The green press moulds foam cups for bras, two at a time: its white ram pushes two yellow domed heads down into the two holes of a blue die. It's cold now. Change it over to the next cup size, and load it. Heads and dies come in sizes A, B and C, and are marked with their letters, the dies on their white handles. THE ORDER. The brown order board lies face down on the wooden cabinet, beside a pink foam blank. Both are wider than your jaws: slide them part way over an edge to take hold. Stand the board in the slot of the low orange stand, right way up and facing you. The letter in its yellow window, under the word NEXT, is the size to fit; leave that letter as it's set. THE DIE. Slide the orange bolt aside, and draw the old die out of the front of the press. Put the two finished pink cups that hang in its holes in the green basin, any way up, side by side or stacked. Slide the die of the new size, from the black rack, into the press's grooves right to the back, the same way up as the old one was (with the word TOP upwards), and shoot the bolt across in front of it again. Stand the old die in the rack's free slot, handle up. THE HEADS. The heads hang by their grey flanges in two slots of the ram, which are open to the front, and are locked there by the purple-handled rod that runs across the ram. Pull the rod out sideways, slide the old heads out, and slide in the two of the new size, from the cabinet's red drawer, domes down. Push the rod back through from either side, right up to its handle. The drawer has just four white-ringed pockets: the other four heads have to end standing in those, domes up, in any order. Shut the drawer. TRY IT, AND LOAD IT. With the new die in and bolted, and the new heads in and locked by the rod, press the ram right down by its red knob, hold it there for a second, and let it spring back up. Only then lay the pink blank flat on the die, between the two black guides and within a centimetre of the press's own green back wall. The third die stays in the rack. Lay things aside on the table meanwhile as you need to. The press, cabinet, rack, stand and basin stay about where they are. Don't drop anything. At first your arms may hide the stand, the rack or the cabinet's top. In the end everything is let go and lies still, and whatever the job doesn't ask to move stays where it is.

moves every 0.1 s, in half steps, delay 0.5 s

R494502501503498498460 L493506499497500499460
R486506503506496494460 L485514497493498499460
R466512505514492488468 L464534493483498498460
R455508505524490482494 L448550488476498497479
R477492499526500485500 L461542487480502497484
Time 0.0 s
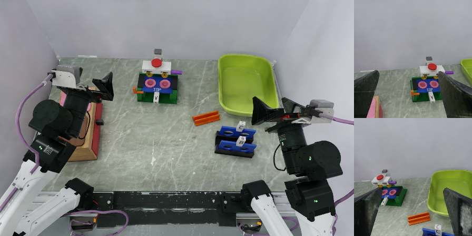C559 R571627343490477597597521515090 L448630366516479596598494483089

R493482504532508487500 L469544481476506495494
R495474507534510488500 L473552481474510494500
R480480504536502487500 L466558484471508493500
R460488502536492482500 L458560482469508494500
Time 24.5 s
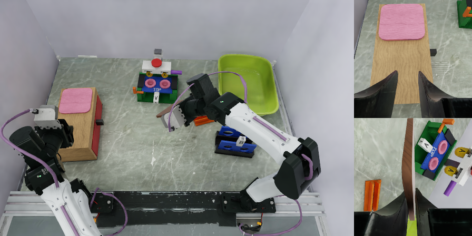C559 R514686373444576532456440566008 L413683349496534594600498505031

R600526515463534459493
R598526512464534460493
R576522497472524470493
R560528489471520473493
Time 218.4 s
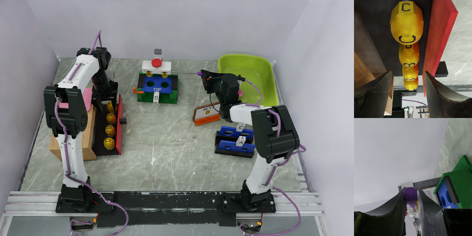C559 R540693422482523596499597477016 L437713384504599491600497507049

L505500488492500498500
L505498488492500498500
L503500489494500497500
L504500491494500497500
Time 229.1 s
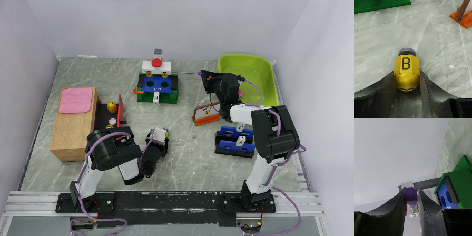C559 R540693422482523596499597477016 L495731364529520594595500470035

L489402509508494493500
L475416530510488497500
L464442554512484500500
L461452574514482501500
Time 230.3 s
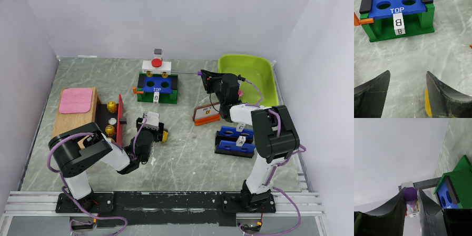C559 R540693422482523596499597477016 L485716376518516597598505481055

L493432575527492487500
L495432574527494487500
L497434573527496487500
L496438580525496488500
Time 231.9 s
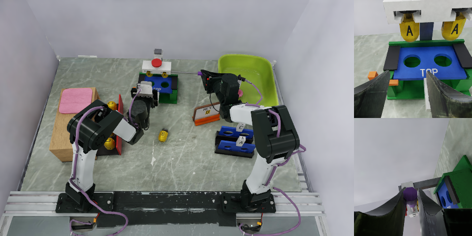C559 R540693422482523596499597477016 L477707411505497600600503495055

L508464518510500494500
L508464514510500494500
L507466512510500494500
L507466512510500494500
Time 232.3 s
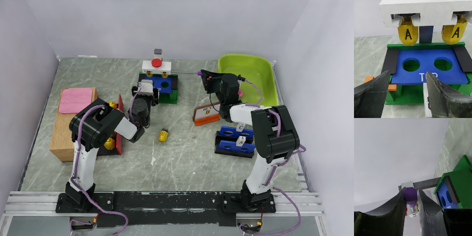C559 R540693422482523596499597477016 L477708414505496600600502495055

L507466512510500494500
L507466512510500494500
L507466512510500494500
L507466512510500494500
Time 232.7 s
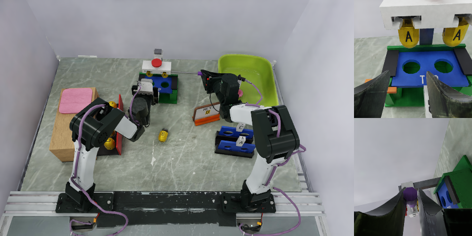C559 R540693422482523596499597477016 L477707414505496600600502495055

L506470510509500495500
L504478507507500496500
L501486502505500497500
L501488502
L501488502
L501488502
L501488502
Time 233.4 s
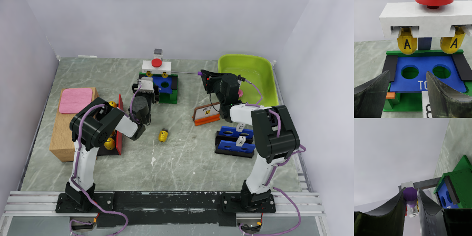C559 R540693422482523596499597477016 L478705416505493600600501495055

L501488502
L500488500
L500492500
L500496500
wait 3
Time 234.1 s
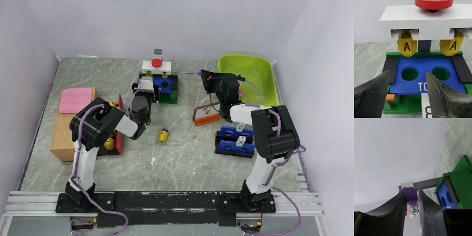C559 R540693422482523596499597477016 L478704416505492600600500495055

hold
L500500504
L500502509
L500504521
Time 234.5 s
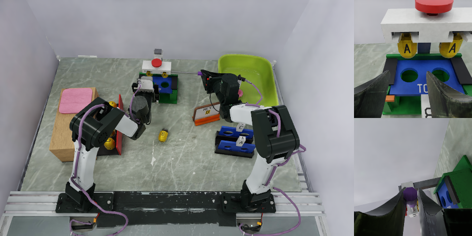C559 R540693422482523596499597477016 L478703416505491599600500495055

L500508532
L499510539
L502514540
L502518533495502503500
L505518525493502504500
L504518520491502505500
L503516519491502505500
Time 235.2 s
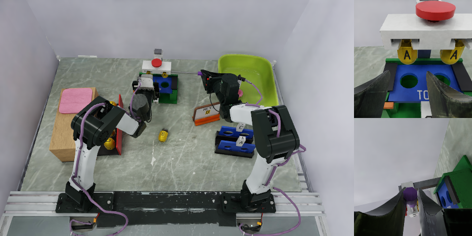C559 R540693422482523596499597477016 L478702421504489599600499496055

L503514517493502504500
L501514513491502505500
L501514511491502505500
L501514506491502505500
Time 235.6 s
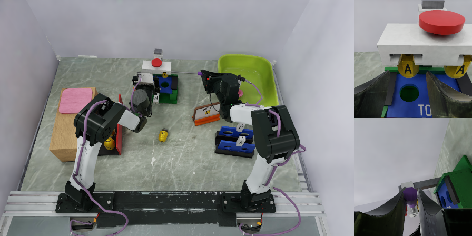C559 R540693422482523596499597477016 L478702425504487599600498496055

L502512503493502504500
L501512502493500504500
L500512500493500504500
L500512500493500504500
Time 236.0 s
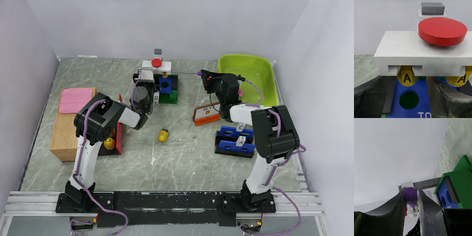C559 R540693422482523596499597477016 L479701428504487599600498496055

L500512500493500504500
L500510500495500503500
L500510500495500503500
L500510500495500503500
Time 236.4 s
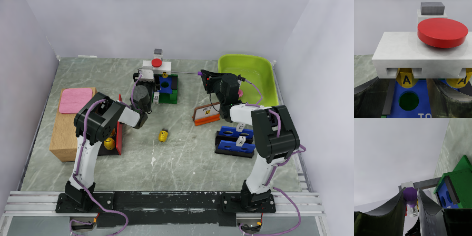C559 R540693422482523596499597477016 L479701428505488599600499495055

L500510500495500503500
L500510500495500503500
L500510500495500503500
L500508500
L500506500
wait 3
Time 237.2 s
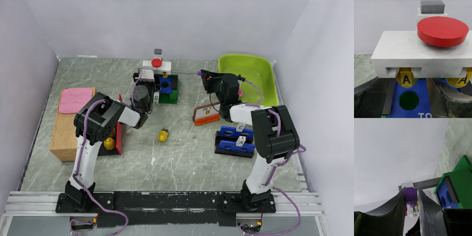C559 R540693422482522596499597477016 L479702428505489599600499495055

hold
L499496498499500498460
L500496496499500498460
L499494487499500498460
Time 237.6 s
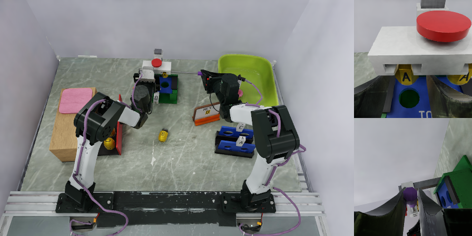C559 R540693422482522596499597477016 L479703428505491599600500495055

L499494478501500497472
L497494465501500497472
L496494452501500497471
L491494443
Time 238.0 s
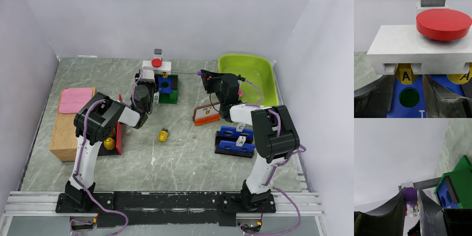C559 R540693422482522596499597477016 L479703428505491599600501495037

L492492440
L492492436
L492490431
L491488422
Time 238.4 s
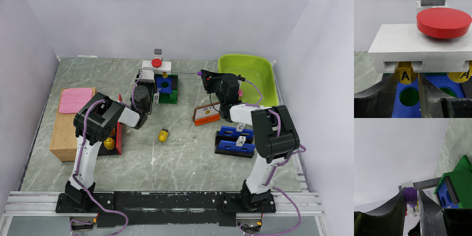C559 R540693422482522596499597477016 L479703427505491599600501495030

L490480416503496496490
L490462421502496495490
L489448426501494490490
L488452438492494490490
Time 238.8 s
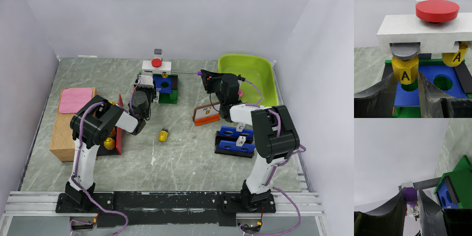C559 R540693422482522596499597477016 L478704420506492599600501494030

L487476443481492495490
L489500447470494496490
L487518448462494498490
L488530445459494500490
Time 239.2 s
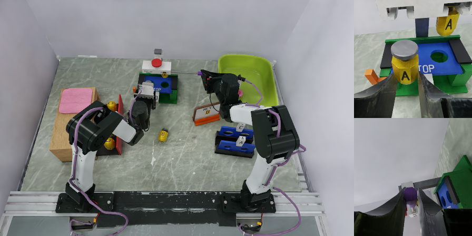C559 R540693422482522596499597477016 L478707408508498600600504492030

L488532445457494501490
L489530447457494501490
L491522448459494500490
L494510453461494499490
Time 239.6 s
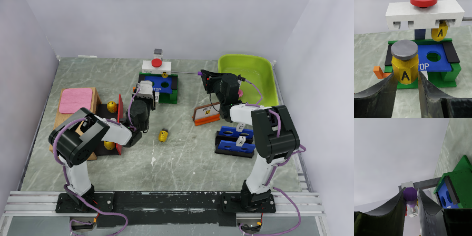C559 R540693422482522596499597477016 L479700401508506600600501492030

L496506452462494498490
L498506451462494498490
L498510446461496496490
L499510445461496496490
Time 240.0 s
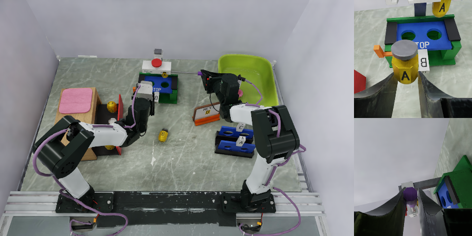C559 R540693422482522596499597477016 L478704395507525597600503492030

L499508445461496496490
L499506445462496498490
L501504444462496498490
L498506444462496498490
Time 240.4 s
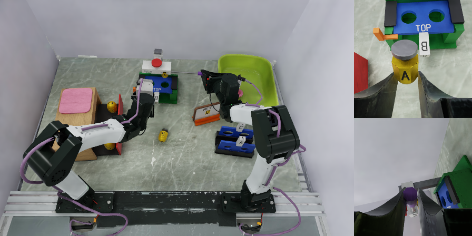C559 R540693422482522596499597477016 L477705389505542591600503493030

L498506444461496499490
L497514449459496500490
L497524454454496500490
L497544461449496503490
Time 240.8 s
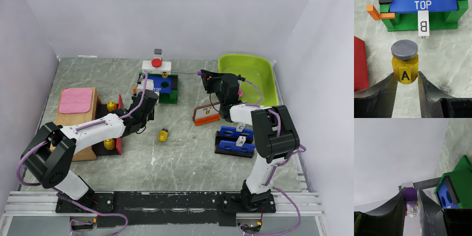C559 R540693422482522596499597477016 L477707382504560580600503493030

L492562465443496504490
L488568470439496506490
L488566470439496506490
L492562470439496506490
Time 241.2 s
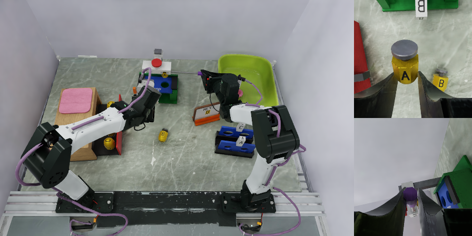C559 R540693422482522596499597477016 L478706377505572569600501492030

L493560467438496504490
L491558466443498504490
L488556466448498506490
L488552466462498505490
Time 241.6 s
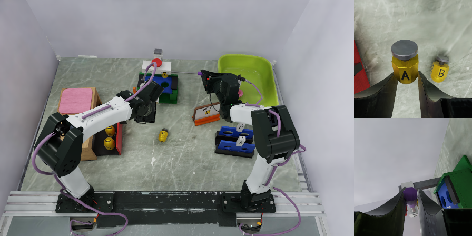C559 R540693422482522596499597477016 L479713375503587549600501492030

L491548471471500505490
L491534475481502503490
L491530480489500504490
L490528485491500505490
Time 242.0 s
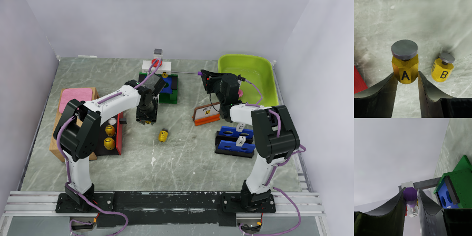C559 R540693422482522596499597477016 L479722374501598522600500494030

L490530487493500504490
L490534487493500504490
L490536487493500504490
L487538484494500506490
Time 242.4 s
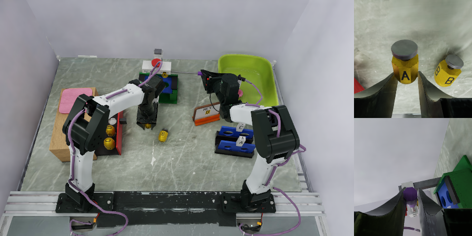C559 R540693422482522596499597477016 L479727372501599513600500494030

L486540483494500506490
L485538481494500506490
L486534483494500506490
L487528484494500506490
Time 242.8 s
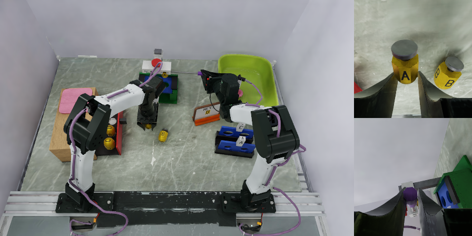C559 R540693422482522596499597477016 L479729372501599512600500494030

L487526484494500506490
L486524483492500507490
L486524483492500507490
L486524483492500507490
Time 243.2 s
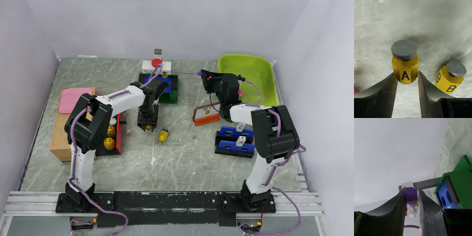C559 R540693422482522596499597477016 L479731372501599512600499494030

L486522483494500506490
L486520483494500506490
L486518483494500506490
L486518483494500506490
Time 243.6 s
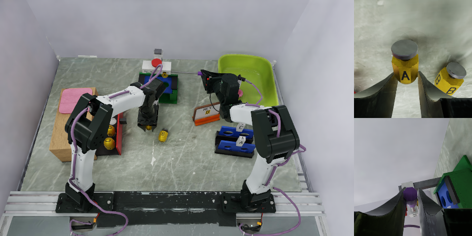C559 R540693422482522596499597477016 L479732372502599513600499494030

L486520483494500506490
L486518483494500506490
L486520483494500506490
L486518483494500506490
L486520483494500506490
L486518483494500506490
L486514483494500506524
L485510481494500506524
L483488482494500506522
L483468482494500506500
L488438479494502506500
L495410482496504505500
